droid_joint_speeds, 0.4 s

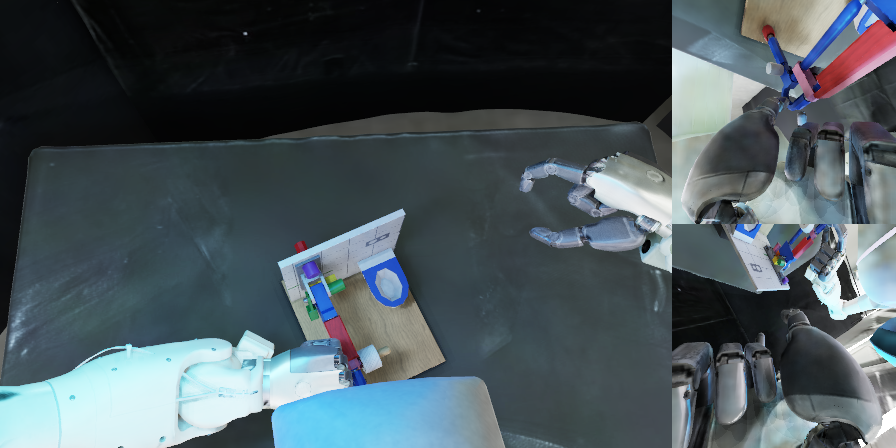R joints 51 -85 40 108 -71 8 21, 424 -214 340, 4 78 -63, -97 -13 -22, 46, tips -47 -68 201, -42 -122 200, -20 -77 98, -1 -80 91, 17 -86 81. L joints 107 -55 -51 124 -148 -37 -4, 231 8 163, 11 -59 -80, 9 -80 60, 25, tips -45 81 195, -44 113 195, -20 75 101, 1 78 94, 18 84 83. Camera 176 51 1037, 33 -2 -94, -6 -100 0

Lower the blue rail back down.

[0.00, 0.00, 0.00, 0.00, 0.00, 0.00, 0.00, 0.50, 0.000, 0.000, 0.000, 0.000, 0.000, 0.000, 0.000, 0.000, 0.000, 0.000, 0.000, 0.000, 0.000, 0.000, 0.000, 0.10, -0.08, -0.04, 0.06, 0.04, -0.01, 0.08, 0.70, 0.000, 0.000, 0.000, 0.000, 0.000, 0.000, 0.000, 0.000, 0.000, 0.000, 0.000, 0.000, 0.000, 0.000, 0.000]
